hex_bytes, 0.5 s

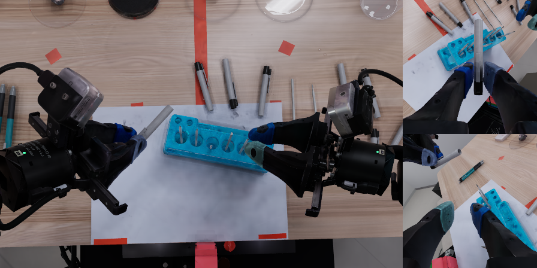R 62 537 62, -96 17 23, 29 58 76, 18. L -72 515 62, 69 64 32, 67 -42 -61, 9. Camera 698, 0 99 13, 100 0 0

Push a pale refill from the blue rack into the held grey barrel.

6C488C67977E7A836CD13800800800800800800FFF
